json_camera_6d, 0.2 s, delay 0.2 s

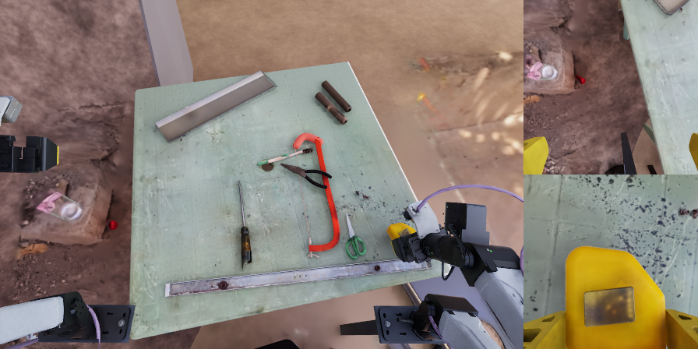R 378 165 740, -10 5 99, 94 -31 11, 59. L -458 -37 559, -1 1 100, 100 2 1, 94. Camera 782, 0 -49 -87
{"right": {"position": [0.378, 0.165, 0.740], "rotation": [-0.316, -0.949, 0.019, 0.943, -0.311, 0.115], "gripper": 0.059}, "left": {"position": [-0.458, -0.037, 0.559], "rotation": [0.016, -1.000, 0.010, 1.000, 0.016, 0.007], "gripper": 0.094}}

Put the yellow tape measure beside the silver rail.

{"right": {"position": [0.369, 0.177, 0.758], "rotation": [-0.325, -0.946, 0.004, 0.932, -0.320, 0.171], "gripper": 0.019}, "left": {"position": [-0.458, -0.037, 0.558], "rotation": [0.016, -1.000, 0.008, 1.000, 0.016, 0.007], "gripper": 0.094}}
